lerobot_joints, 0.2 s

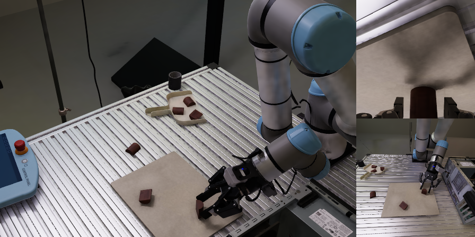R joints 80 -53 155 -242 -104 13, 439 -11 38, 67 -38 -64, 50 86 1, 46. Camera 931 535 891, -47 -63 -62, -80 60 0
{"j1.pos": 80.1, "j2.pos": -52.7, "j3.pos": 154.9, "j4.pos": -241.6, "j5.pos": -104.4, "j6.pos": 12.9, "grip.pos": 55}

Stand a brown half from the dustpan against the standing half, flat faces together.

{"j1.pos": 80.3, "j2.pos": -55.1, "j3.pos": 155.4, "j4.pos": -239.7, "j5.pos": -104.6, "j6.pos": 13.0, "grip.pos": 55}
